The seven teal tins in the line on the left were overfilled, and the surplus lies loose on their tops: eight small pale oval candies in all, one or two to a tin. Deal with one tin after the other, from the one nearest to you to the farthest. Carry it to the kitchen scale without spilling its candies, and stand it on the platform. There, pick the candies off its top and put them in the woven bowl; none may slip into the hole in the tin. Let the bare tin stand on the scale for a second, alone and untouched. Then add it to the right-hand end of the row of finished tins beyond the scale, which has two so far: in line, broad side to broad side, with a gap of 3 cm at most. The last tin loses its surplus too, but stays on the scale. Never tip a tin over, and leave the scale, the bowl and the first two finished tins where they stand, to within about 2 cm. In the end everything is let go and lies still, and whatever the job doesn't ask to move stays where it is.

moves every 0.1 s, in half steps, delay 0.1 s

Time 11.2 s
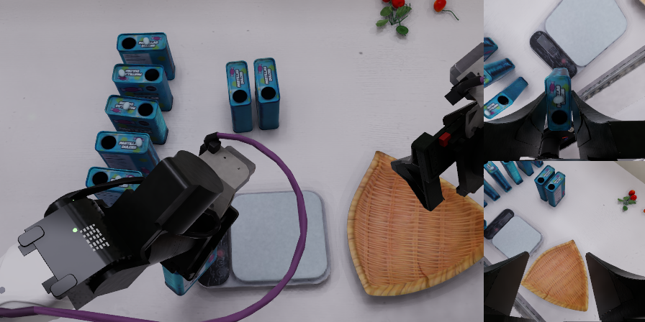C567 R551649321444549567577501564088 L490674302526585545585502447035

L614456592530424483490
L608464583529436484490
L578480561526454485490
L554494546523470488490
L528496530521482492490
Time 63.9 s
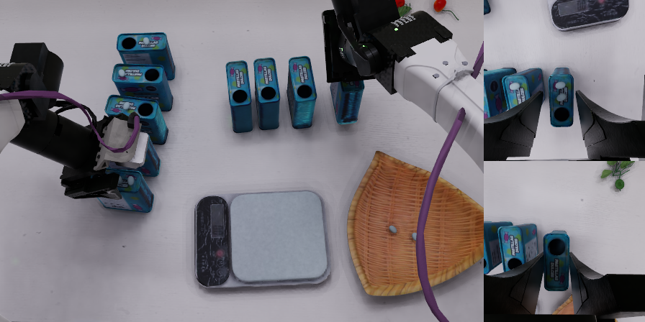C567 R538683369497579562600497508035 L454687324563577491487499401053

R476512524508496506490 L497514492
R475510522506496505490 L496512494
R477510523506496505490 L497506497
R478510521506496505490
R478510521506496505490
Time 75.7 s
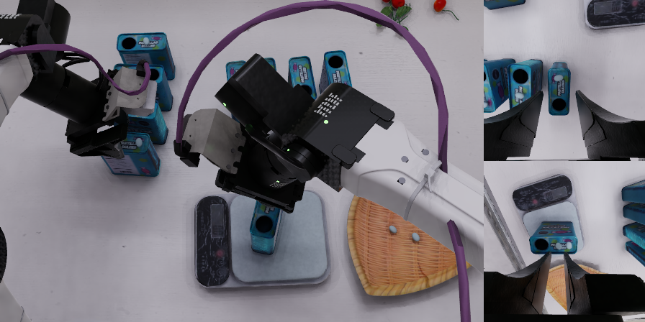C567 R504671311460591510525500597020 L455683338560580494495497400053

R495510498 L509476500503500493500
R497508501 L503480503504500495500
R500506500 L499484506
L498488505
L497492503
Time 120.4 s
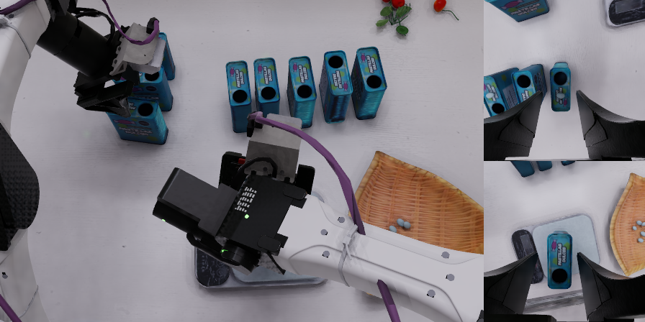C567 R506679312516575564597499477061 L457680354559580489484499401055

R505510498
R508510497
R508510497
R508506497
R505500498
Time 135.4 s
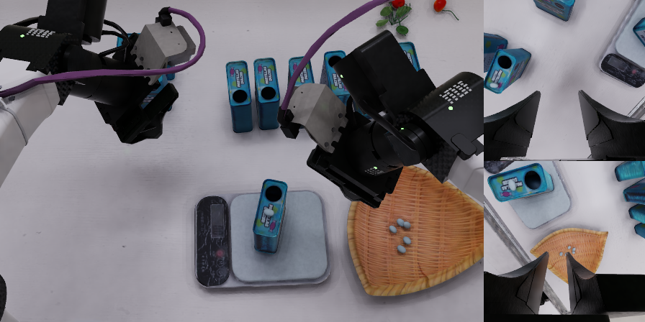C567 R525667312463592514540502592026 L461676350552583518539496408060

R366492477504472502494 L424470597523592484494
R387500483504476502500 L435476596534578489500
R426512489504486502500 L464488552527560488500
R451518498505492504500 L481492522520544489500
R473514501505496504500 L499492493508526486500
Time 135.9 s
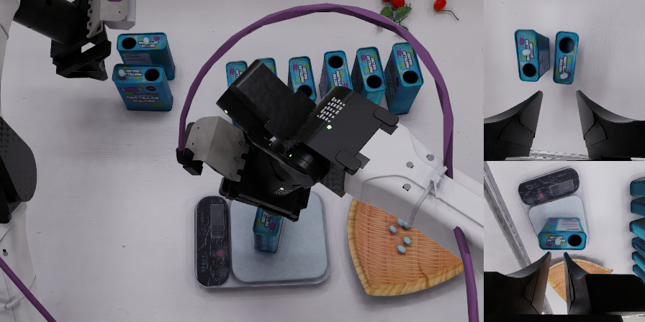C567 R505671308462592507524502597020 L445681372557582505500506400054

R487514501503498503500 L509488489502514486500
R495512498 L511476494504508486500
R495506498 L513474495502504486500
R492498499 L512472499504504486500
R492496499 L511466500507502485500
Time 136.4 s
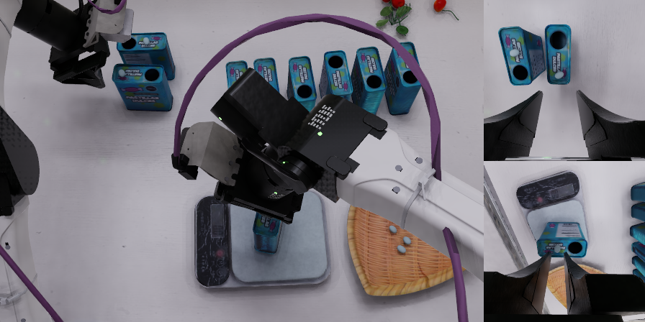C567 R504673309462592508524501597020 L444685370558582500495503400054

R493496497 L513462501508502486500
R493496497 L512460503508502486500
R495496498 L510462502508502488500
R495498498 L508466501507502490500
R496498500 L505480498502500495500
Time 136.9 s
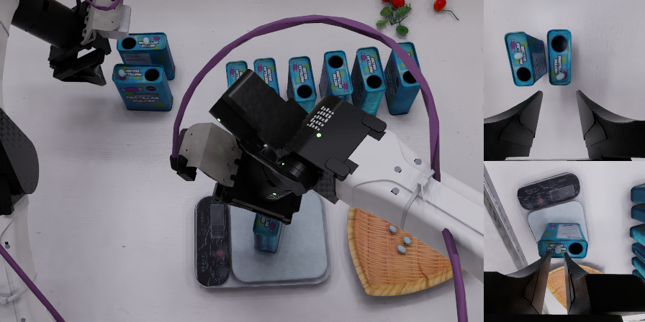C567 R504673308461592508523501597020 L445681371562578501495506400054

L503492497
L501496498
L500496500
L499496502
L499496502
L499496502
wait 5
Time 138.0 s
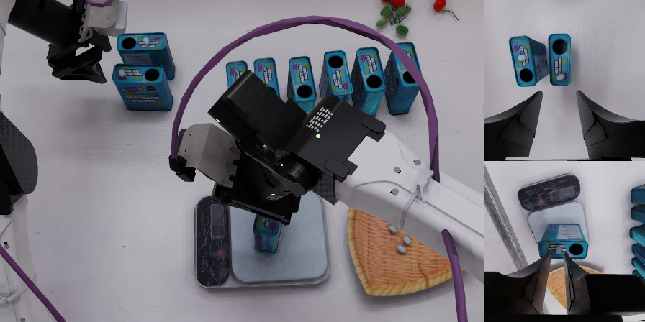C567 R504673308461592508523501597020 L446680370563578501495506400054

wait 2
R498504504
R498510505
R498516504
R501520503
R505524498
R511528494
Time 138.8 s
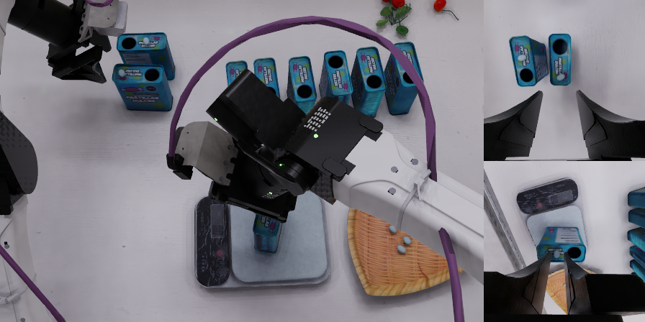C567 R502674309460591509523500597020 L446680370563578501495506400054

R512526492
R511518494
R509510495
R510510493
R511510494
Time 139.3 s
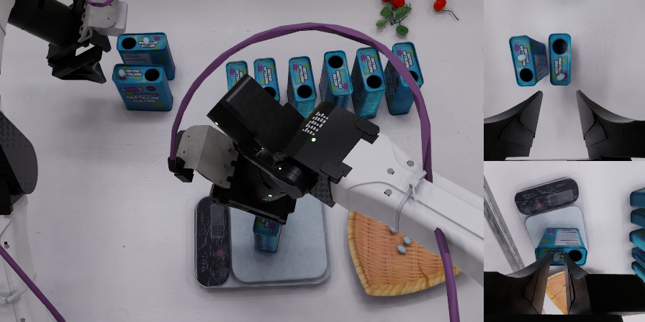C567 R502676309460591509523501597020 L446680370563578501495506400054

R511508494
R506500496
R504496500
R504496500
R504496500
R503496499
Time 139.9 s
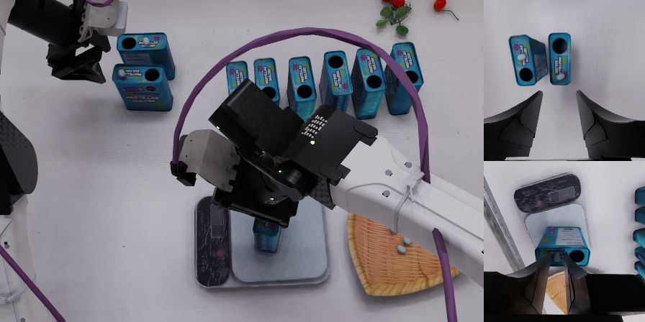C567 R503678308461592508523501597020 L445680370563578501495506400054

R503496499
R503496499
R503496499
R503496499
R503496499
R503496499
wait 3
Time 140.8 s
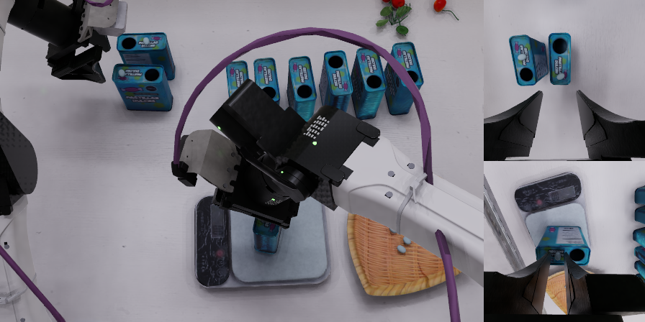C567 R504677308461592508523501597020 L445680370563578501495506400054

hold
hold
R498500499500500500485
R497500501500500500485
R497500501500500500491
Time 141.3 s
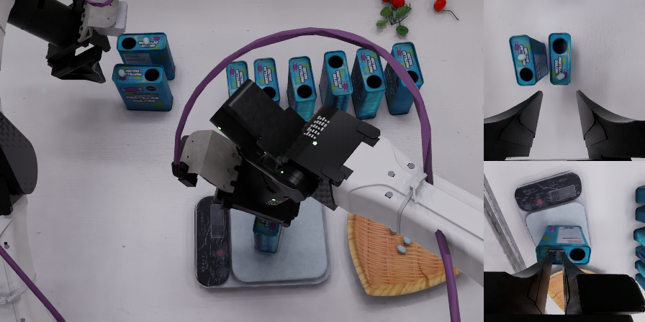C567 R504677308461592508523501597008 L445680370563578501495506400054

hold
R497486501
R497474501
R501452503
R502436505501504503500
R529446513503516503500
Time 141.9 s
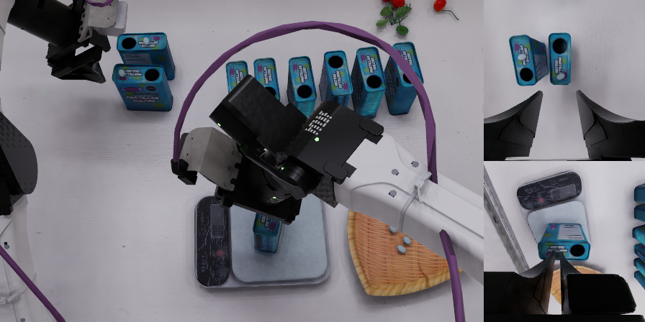C567 R504672308461592508523501597008 L445680370563578501495506400054

R556464516504528506500
R607488526506546507500
R640504534507560510500
R654526542510566511500
R650538551514568513500
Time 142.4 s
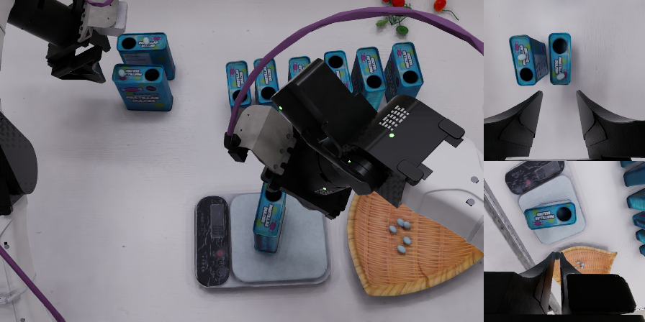C567 R525669310461590519547501588008 L445680370563578501495506400054

R634572553514562513500
R621594554515556511500
R595610547513544510500
R573610543512536508500
R543596537513524506500
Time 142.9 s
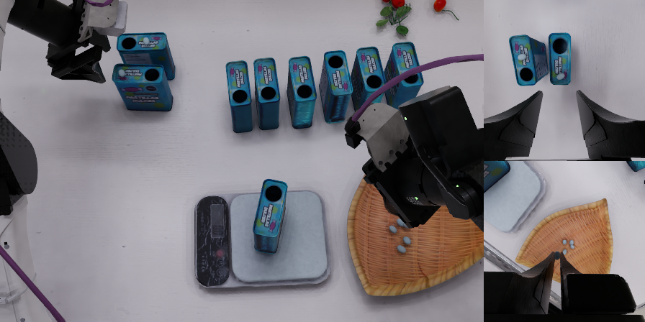C567 R551688312469589533575501566008 L445680370563578501495506400054

R525584533511516505500
R510562526509510504500
R506552520504506502500
R502536514502504501513
R502526510500504500513
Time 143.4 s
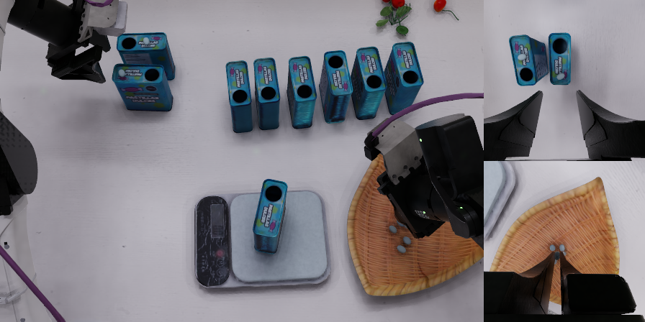C567 R555699314470588537578501562010 L445680370563578501495506400054

R503520508500504500511
R504518506
R504504506
R505492504
R496450505498512499500
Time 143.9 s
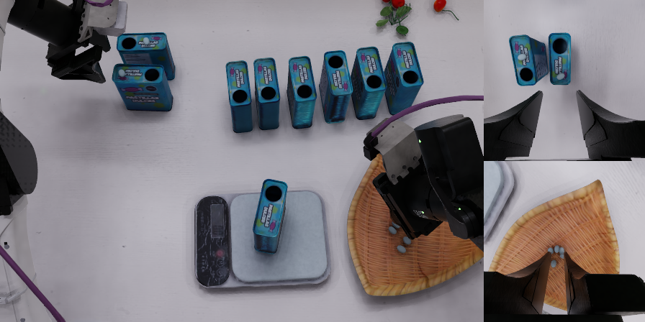C567 R555699314470588538578501562020 L445680370563578501495506400054

R486410507502518501500
R453362512512542503500 L500500500503502499500
R426340509516560503500
R399360495514586502510 L490508502
R396388493513612501510 L480518500503504499500
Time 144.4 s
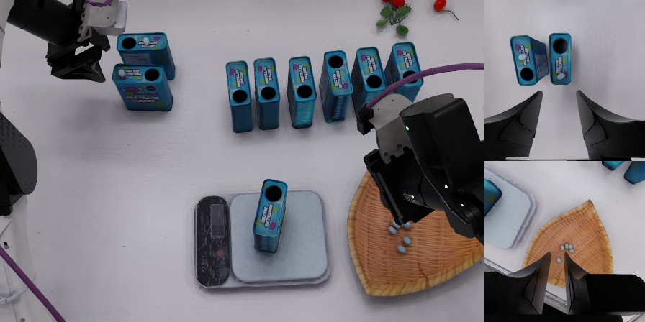C567 R542674315473583550588500548023 L445679370562578502495507400054

R392434496512622499523 L477540498496504498500
R393468500513624495517 L475556498492502499500
R401492506518608495522 L478556499490500498500
R408500510521590496512 L486560498486500498500
R435516513521564498512 L491556496486502498500
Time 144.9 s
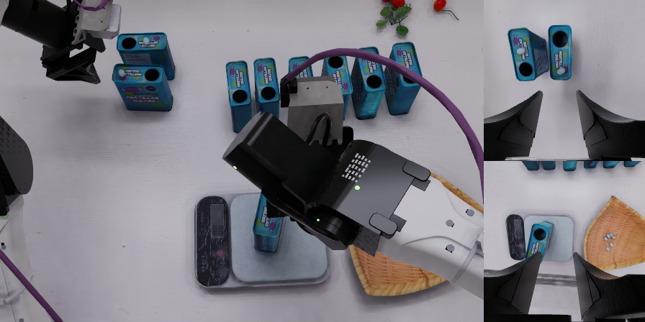C567 R513664312504580560600500495057 L443681371562578502495507400054

R453532516519544497505 L493556497487502499500
R487540514514528493500 L493550497490502498500
R499538513510516491500 L493542497490502498500
R503524512508508492500 L493542497490502498500
R506520511509506491500 L493542497490500498500
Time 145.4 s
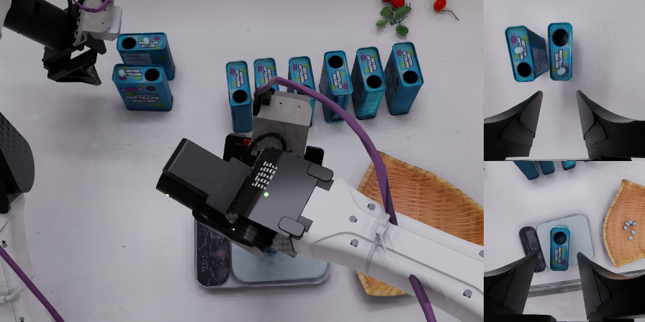C567 R507669312513578561598501478061 L443683371563578501494507400054

R504518511509504491500 L494538495490500498500
R504518511507504490500 L495524496494500499500
R504518511507504490500 L497512497
R505518509507502490500 L502506496
R505518509507502490500 L502506496
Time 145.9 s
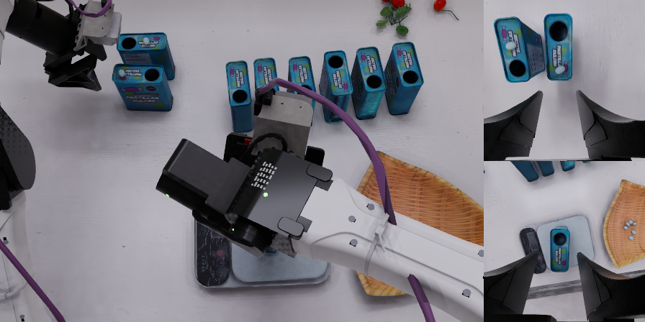C567 R507669313514577562597501477061 L442687371563578499494504400054

R502514505503500493500 L502506496
R500508504 L502504496
hold
hold
L501496503
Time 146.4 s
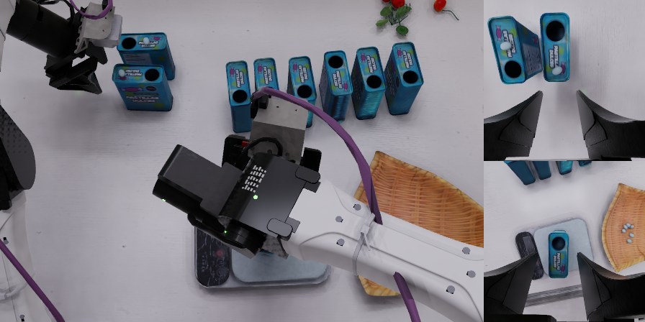C567 R508671314517575564597498476061 L442689370563578497494502400054

L501496503
L501496503
L501496503
L501496503
L501496503
L501496503
R496508500501500503500 L501496503
R492520503502500505500
R493536501 L501496503
R492544503
R496536500502500505500
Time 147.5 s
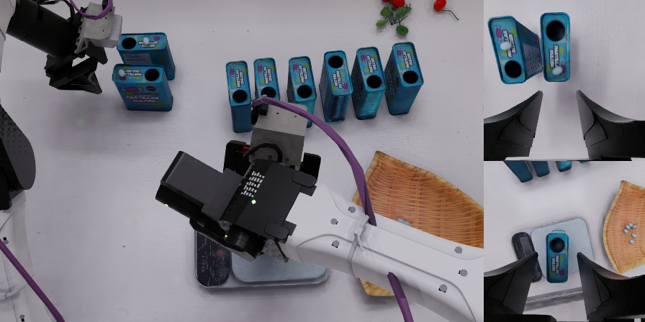C567 R508677313518576563597496477061 L442688370563578498494502400054

R496524500503500503500
R495508502
R493498501
R493494501
R496492500
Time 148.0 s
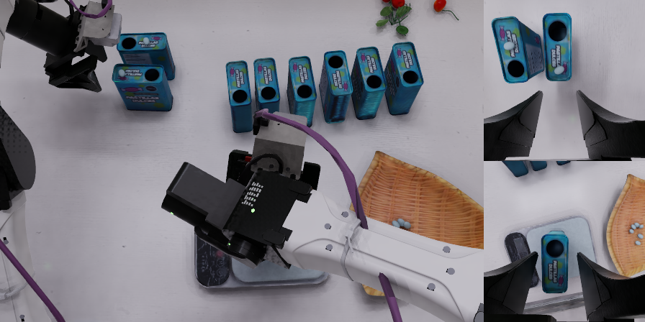C567 R508681313518575563597497477061 L442688371563578499494503400054

R497494501
R498494499
R498494499
R498494499
R500492500
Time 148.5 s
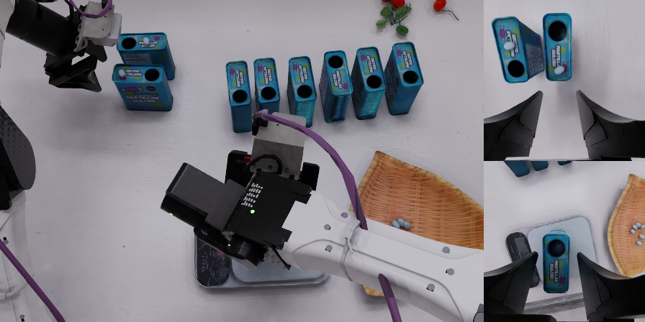C567 R508682313517575563597497477061 L442688371563578499494503400054

R501492503
R501492503
R501494503
R499494502
R500494500
R500494500
R500494500
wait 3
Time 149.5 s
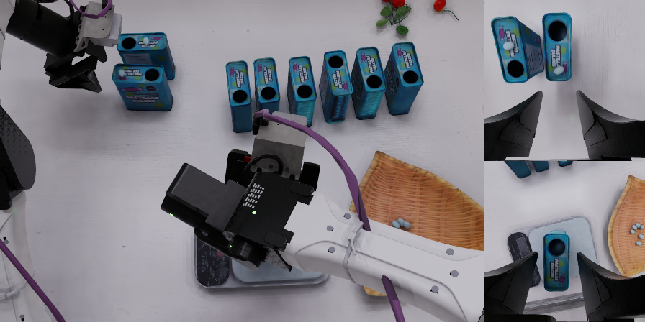C567 R508681313517575564597498477061 L442688371563578498494503400054

hold
R500502500498500499465
R500502500498500499465
R500502500498500499475
R500502500498500499492
R500488500498500499492
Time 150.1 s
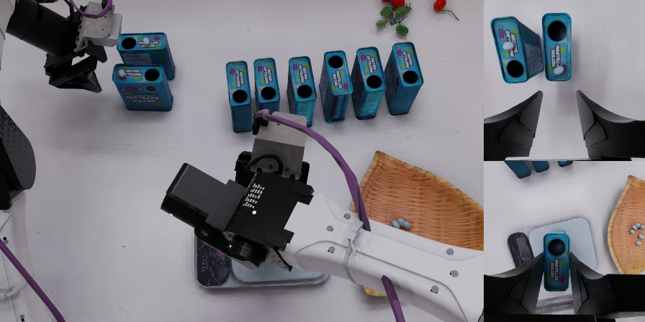C567 R508681313517575564597498477035 L442688371563578498494503400054

R500476500498500499492
R499440502
R495410502
R511400509499496502490
R531410514498492499490
R578438530496482494490
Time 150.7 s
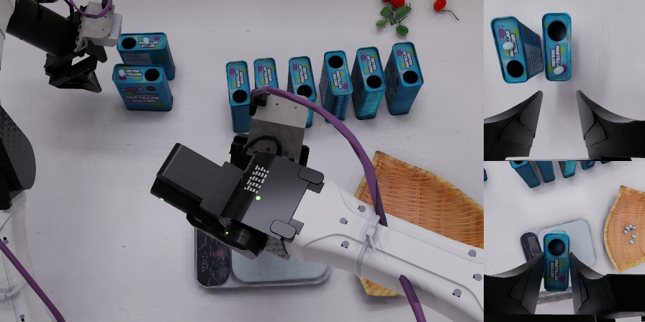C567 R507667314515574565598500478035 L442688371563578498494503400054

R612444552495474496490
R642450570497468501490
R650460576499462502490
R639472575501458503490
R630480577501454503490
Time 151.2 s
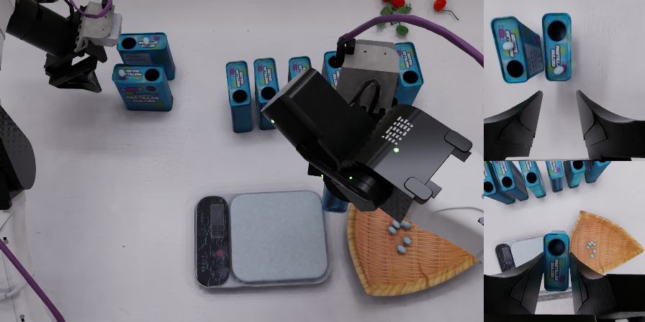C567 R539658325512576564599497485035 L442688371563578498494503400054

R622484580501452503490
R620482584502450505490 L499500502
R620482590506450505490 L512500503501498498500
R618480599510452507490 L523500503
R599492616515458507490 L539502502
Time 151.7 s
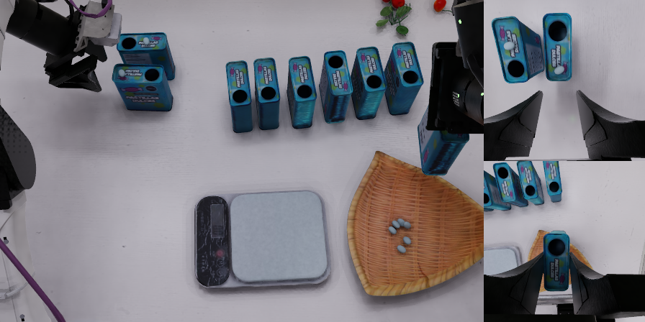C567 R571656337504579561600497497035 L442688371563578498494503400054

R582502640516464507490 L552500501
R535530662519472506490 L564494500
R501550671521478507490 L565482502507496499500
R470564666521482507490 L562472503510496498500
R456564662521486507490 L558460506514496498500
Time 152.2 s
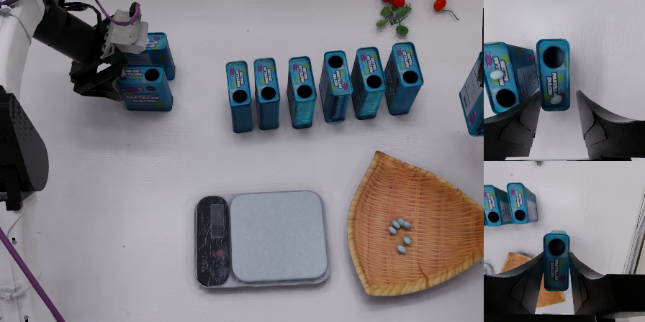C567 R585668358500581558600498503035 L452694369563578493493497400054

R453554641524486506490 L549456509514496498500
R453544621524488506490 L542460503512498497500
R459534587523490508490 L527464503510498498500
R465526568523492508490 L516468503508498497500
R471516551520492509490 L509466504510498498500
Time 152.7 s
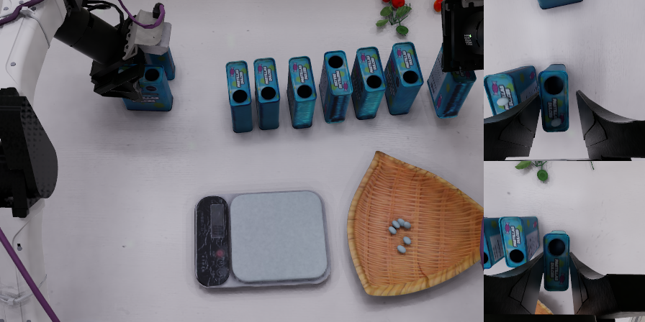C567 R580683372497581559600498507035 L458693368562578494493498400054

R473518536515492507490 L506466505510498498500
R478520525510494507490 L506466505510498498500
R479518522508494508490 L507466503510498498500
R482516521508494508490 L507470503508498497500
R481512522508494506490 L507478503506498496500
